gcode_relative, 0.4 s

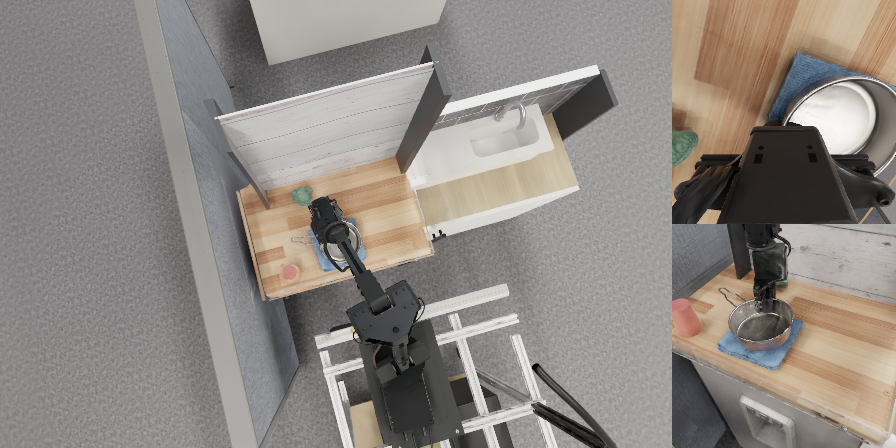R 309 74 35, -9 -4 -100, -92 -38 10, 5. Camera 164 95 988, 15 -4 -99, -23 -97 0

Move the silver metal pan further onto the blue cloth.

G91 G1 X0.5 Y0.2 Z0.7 A-0.1 B-0.5 C-0.1 S24.1
